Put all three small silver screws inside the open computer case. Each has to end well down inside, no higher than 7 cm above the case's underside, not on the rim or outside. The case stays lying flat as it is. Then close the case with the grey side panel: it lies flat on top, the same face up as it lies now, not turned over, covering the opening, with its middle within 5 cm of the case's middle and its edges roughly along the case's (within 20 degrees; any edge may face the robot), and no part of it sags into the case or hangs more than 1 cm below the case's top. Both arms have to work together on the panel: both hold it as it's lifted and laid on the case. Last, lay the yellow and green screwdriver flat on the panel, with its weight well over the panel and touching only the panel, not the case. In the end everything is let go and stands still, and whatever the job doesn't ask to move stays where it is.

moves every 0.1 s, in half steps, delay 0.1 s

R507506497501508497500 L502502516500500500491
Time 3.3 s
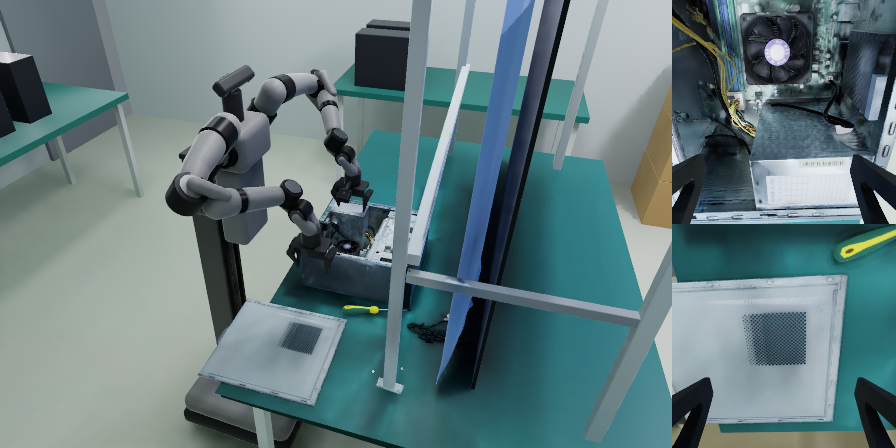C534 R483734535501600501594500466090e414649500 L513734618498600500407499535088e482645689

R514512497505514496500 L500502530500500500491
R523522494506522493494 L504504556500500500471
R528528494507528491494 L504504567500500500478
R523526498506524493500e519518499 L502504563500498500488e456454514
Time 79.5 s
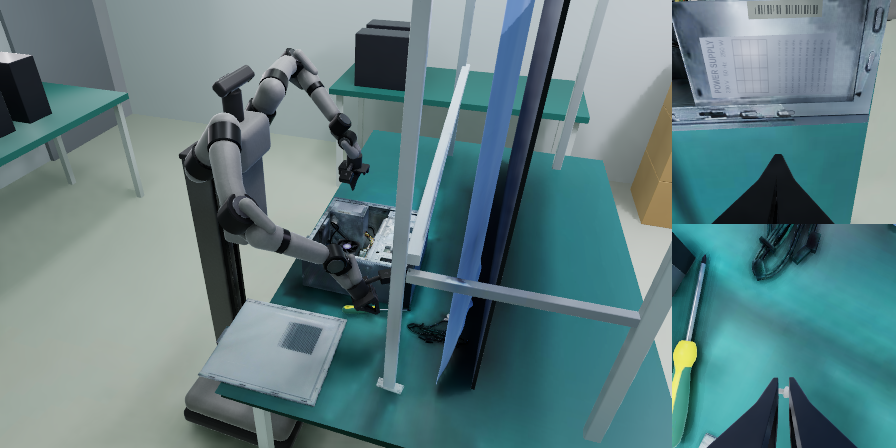C534 R529757519549587505520495402007e440663507 L516736654499600500407499536000e461630696

R474444563489466517500
R472450568490466519500
R472460568490468519500
R477464570491468516500
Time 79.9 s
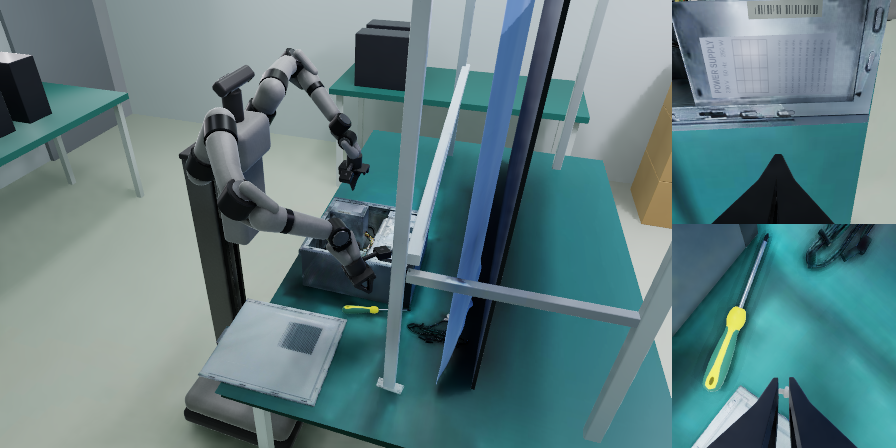C534 R523747533535593507544490411007e442654508 L516736654499600500407499536000e461630696

R482474554494476513500
R478480551495482510500
R473482559493482511500
R470480573494478513500
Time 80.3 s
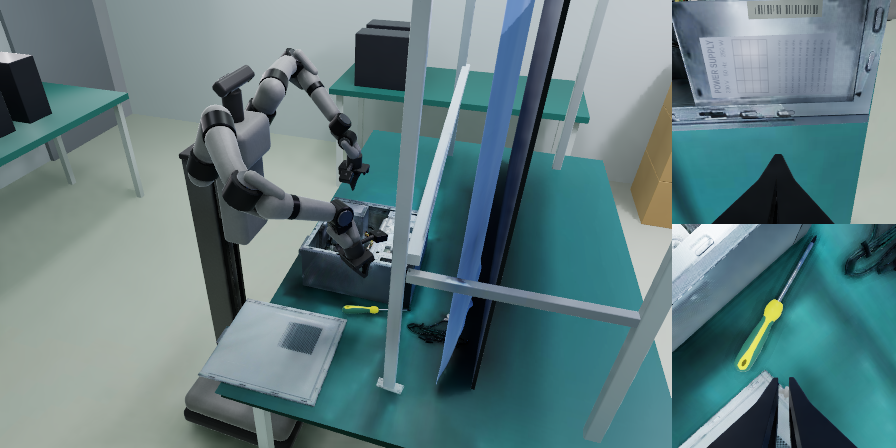C534 R520744542528596508554491417007e445650511 L516736654499600500407499536000e461630696

R474480574493478511500
R474484567493480511500
R469490571492480514500
R470490573492480512500e535488532
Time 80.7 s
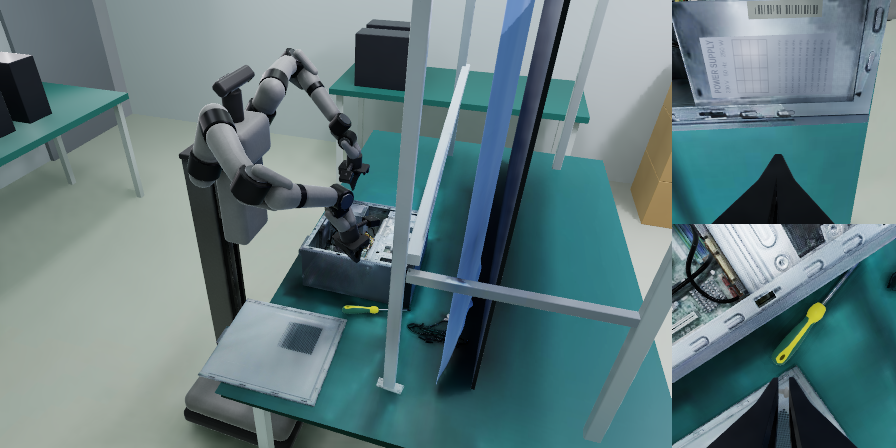C534 R515740556520598507566492425007e450649515 L516736654499600500407499536000e461630696

R472490574493480511500e537488535
R473490572493480511500
R484494542496488506500
R480496544496486506500
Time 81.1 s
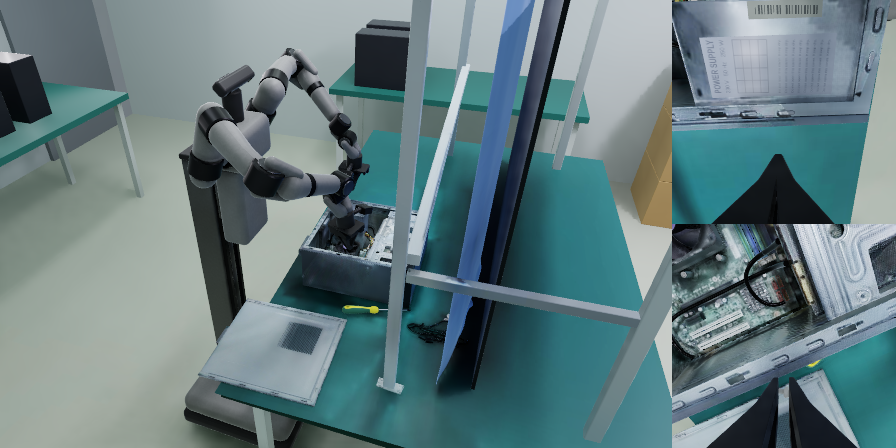C534 R510739570513599506575494434007e457647521 L516736654499600500407499536000e461630696

R474498550493484509500
R469494571492480512500e538484552
R481494547496486508500e526476541
R489508538496486506500
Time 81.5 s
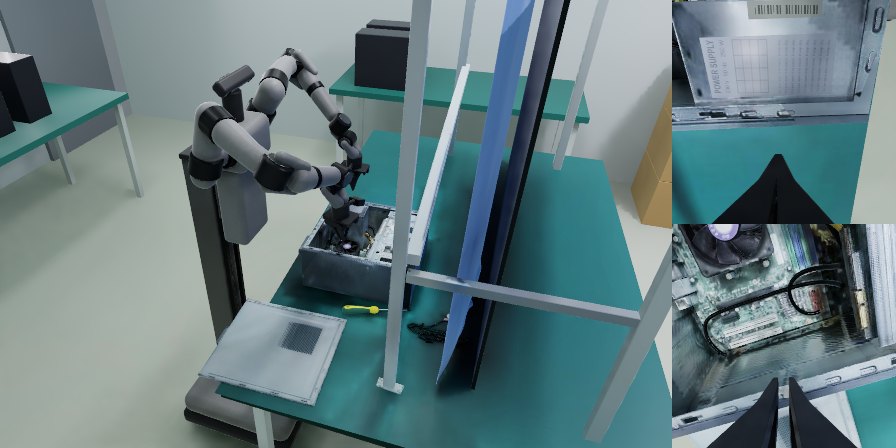C534 R505739581506600503582496443007e463647528 L516736654499600500407499536000e461630696

R485524546495484508500
R472530557494482513500
R477546541499488509500e526516541
R489566517e518524532
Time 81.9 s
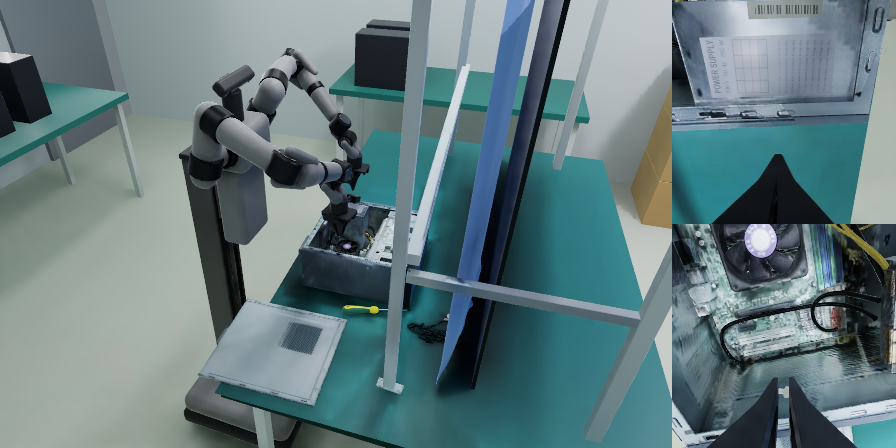C534 R503746588502600499587498450007e468650536 L516736654499600500407499536000e461630696

R490574508
R494572513
R494574513
R495572504
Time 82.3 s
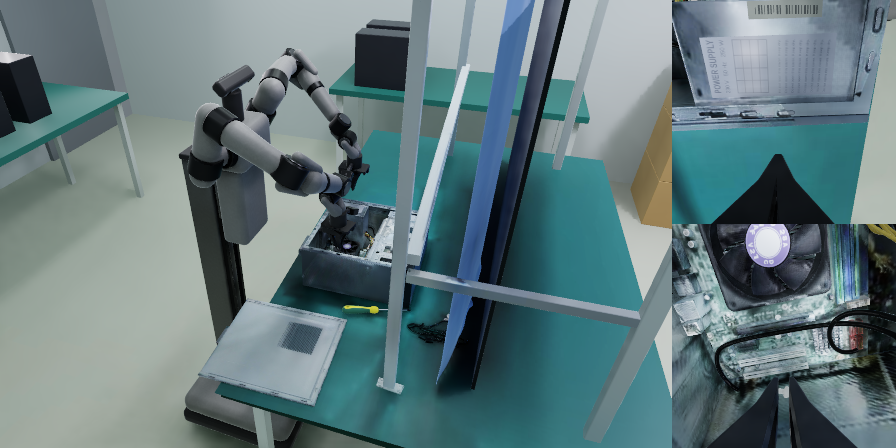C534 R503761588502600499586497450007e470657539 L516736654499600500407499536000e461630696

R495546504
R493538509e506516517
R496538508e507516519
R495536504
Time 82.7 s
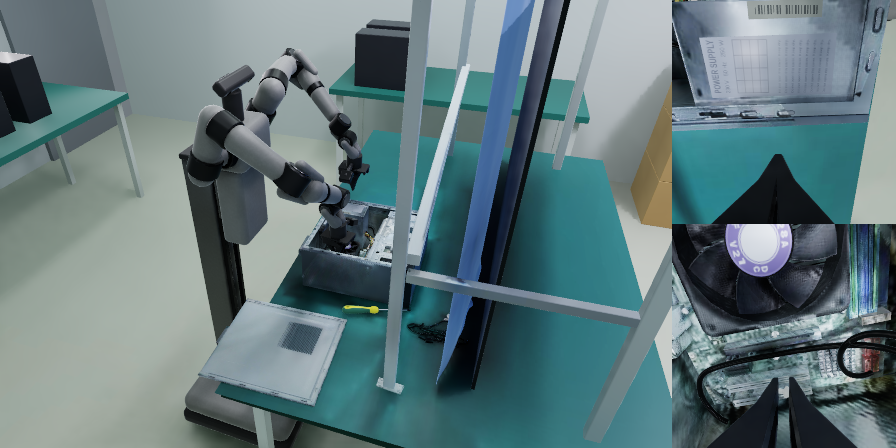C534 R503768588503600499587497450007e471662542 L516736654499600500407499536000e461630696

R495528508
R492526507
R493518505
R493514505
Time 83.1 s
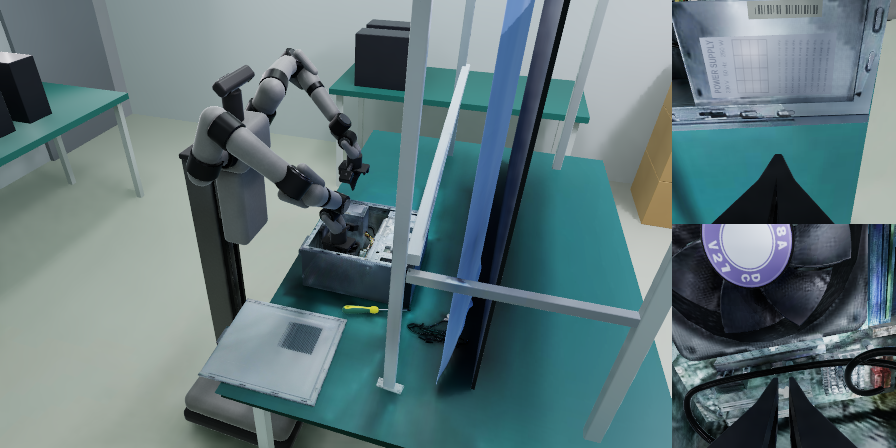C534 R503773589503600499586497450007e471665543 L516736654499600500407499536000e461630696

R496514506
R495514504
R493514505
R493514505
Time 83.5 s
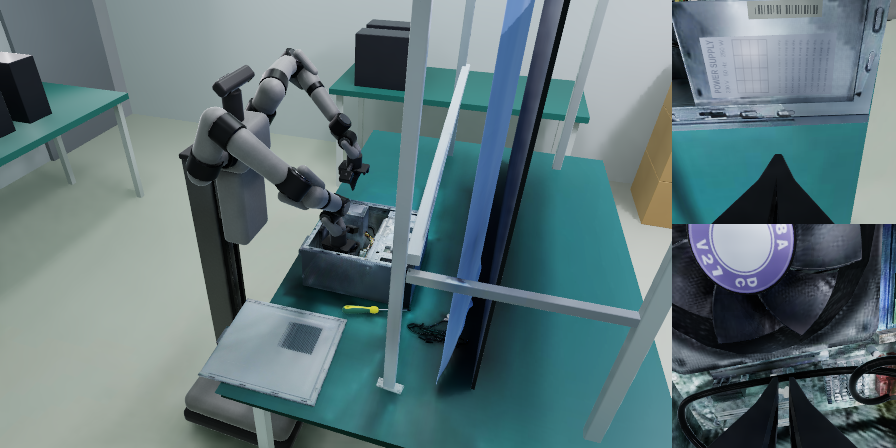C534 R503775589503600499586497450007e471666544 L516736654499600500407499536000e461630696

R493514505
R493510505
R493506505
R495504504
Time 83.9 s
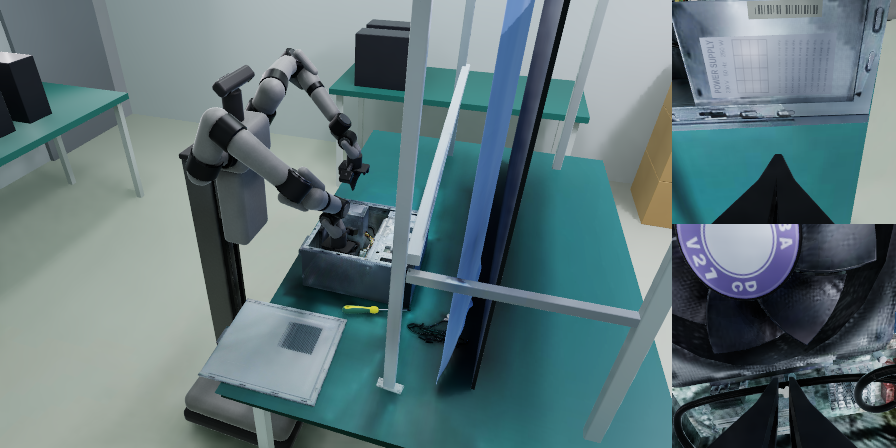C534 R503776589502600499586497450007e471667544 L516736654499600500407499536000e461630696

R495502504
R495502504
R495502504
R495502504
R497502503
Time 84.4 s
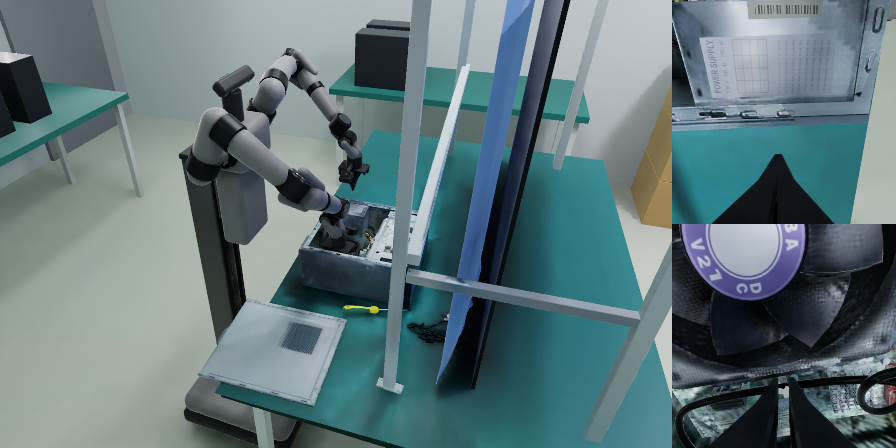C534 R502776589502600500587498450007e471668544 L516736654499600500407499536000e461630696

hold
hold
hold
hold
R502498499498500501515
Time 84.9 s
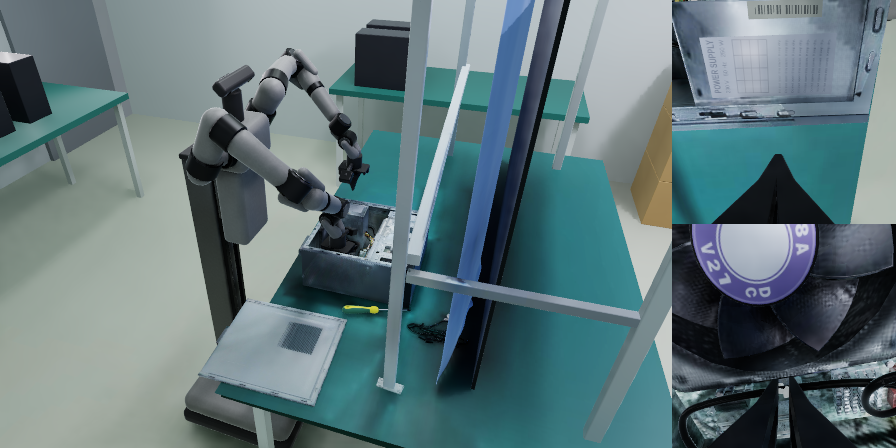C534 R502777589501600500587499450009e471668544 L516736654499600500407499536000e461630696

R499496498498500501515
R499476498500500500510
R499456496
R502420495
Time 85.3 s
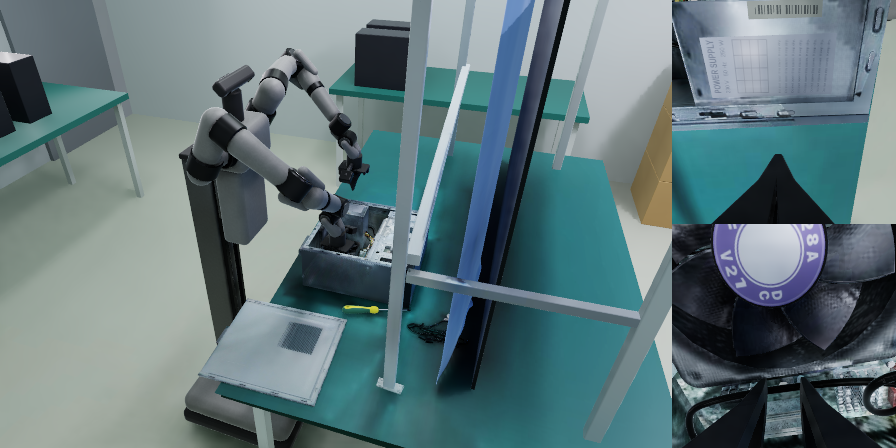C534 R501771591500600502587501451020e471662543 L516736654499600500407499536000e461630696

R507396489
R510384488
R511384483494502496500
R503398456495500498500
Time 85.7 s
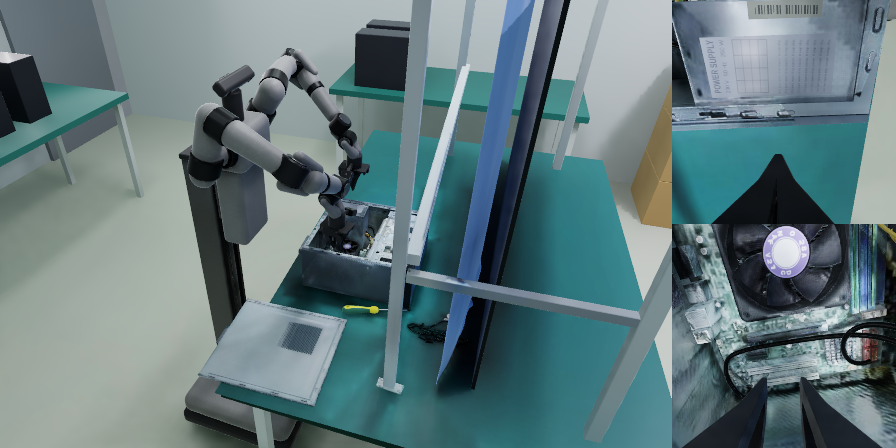C534 R501749591501600502587500451020e468648538 L516736654499600500407499536000e461630696

R497410435e458400469
R491450414496498501511e454422464
R495482417498496501511
R488502421501496502507
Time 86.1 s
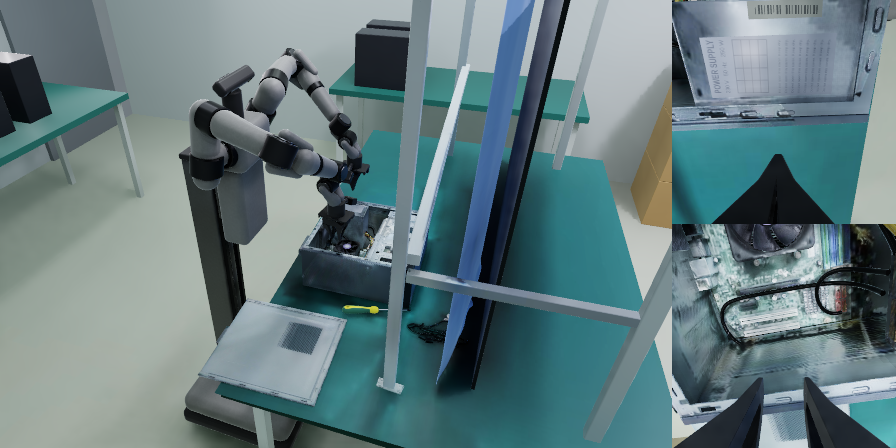C534 R499741576500600500589501454031e462636533 L516736654499600500407499536000e461630696

R490500450
R495498453500498500507
R492504445501496502506
R486510422500498504500
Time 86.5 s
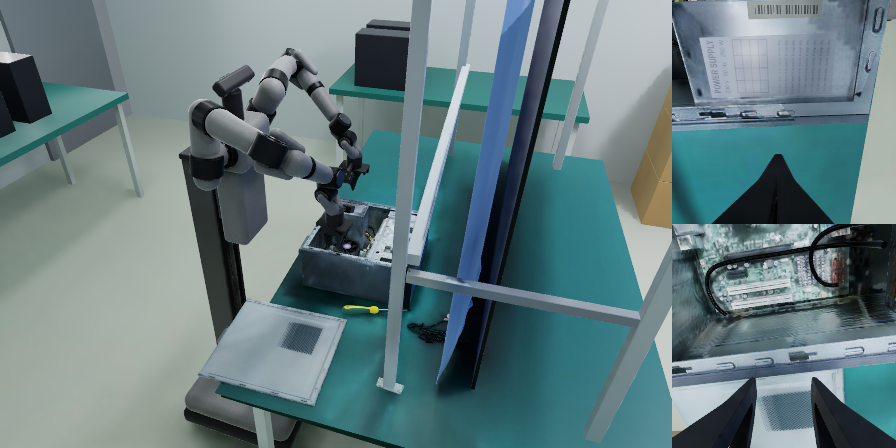C534 R497742565497600501590503456037e456633528 L516736654499600500407499536000e461630696

R493504447
R497504452502498499507
R496512444502496499507
R488520421499498503500
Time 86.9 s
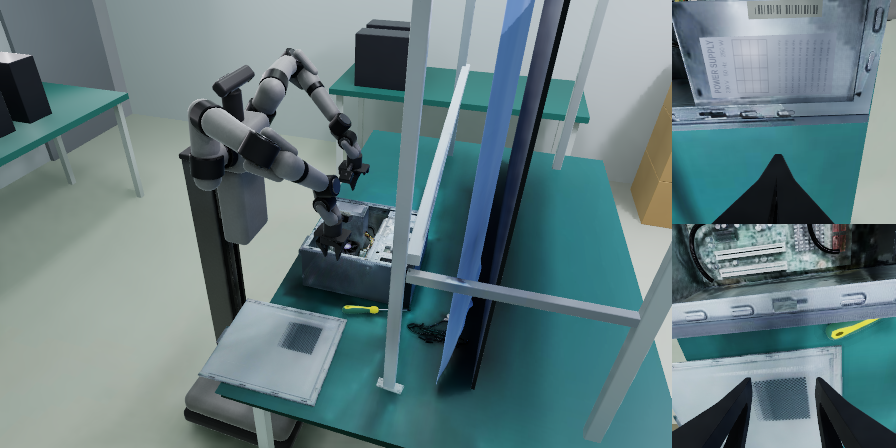C534 R496744557497600502591504458043e452632525 L516736654499600500407499536000e461630696

R494510449
R498510456500498500509
R497520446502496499509
R492528426501496502505
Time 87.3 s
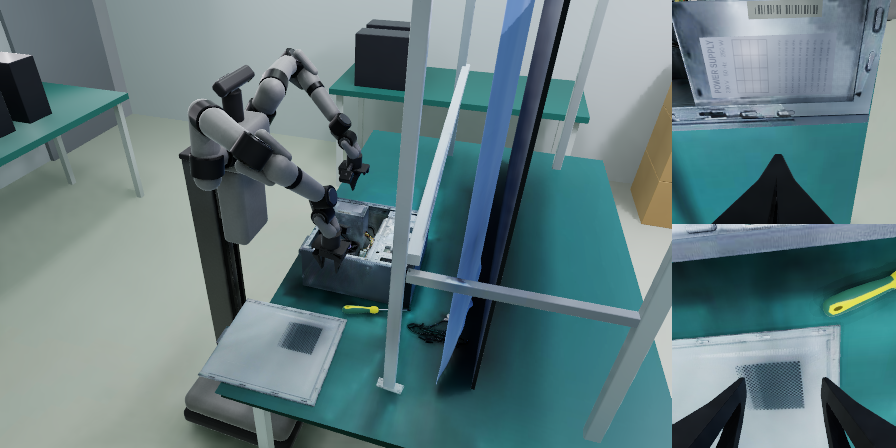C534 R495748546496600502592505461051e449632522 L516736654499600500407499536000e461630696

R494518449
R495518459501500502510
R495526453503496501510
R491536431501496502506
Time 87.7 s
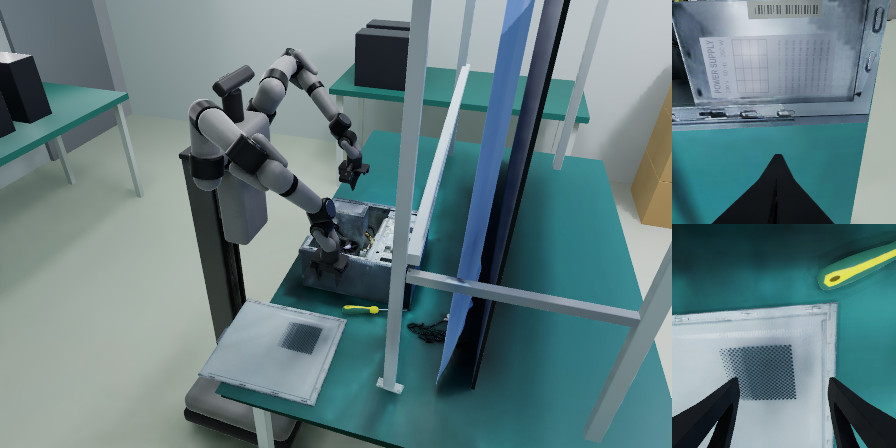C534 R494752536495600502593506463061e447633519 L516736654499600500407499536000e461630696

R489524453
R494524462501500502510
R495532453501496504510e490530480
R495542436501496504506e489538476
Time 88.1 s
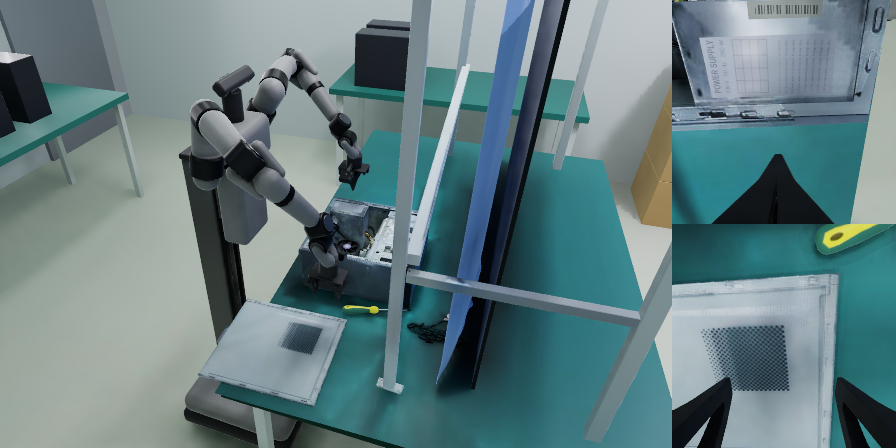C534 R493758525493600502594507466070e445637517 L516736654499600500407499536000e461630696

R490528461
R490528461501500502509
R495532453501496502509
R493542436501496502505
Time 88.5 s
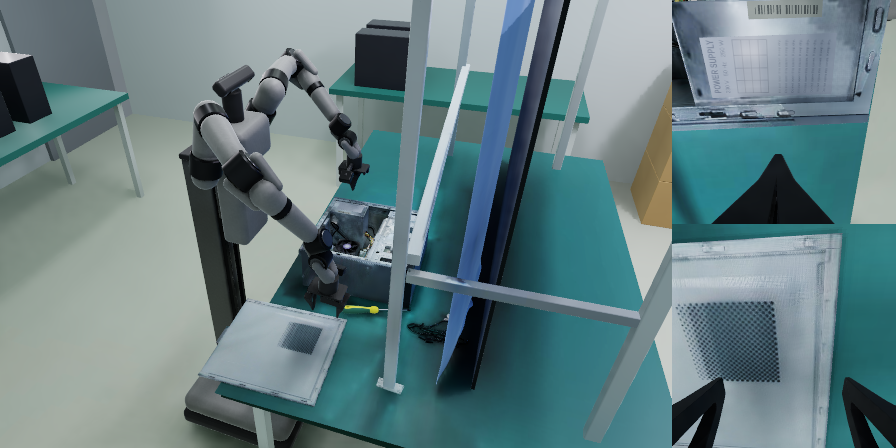C534 R492764515491600502594509467078e445642514 L516736654499600500407499536000e461630696

R495526463
R494528466501498502509
R497532456501498502509
R496538444501498502506
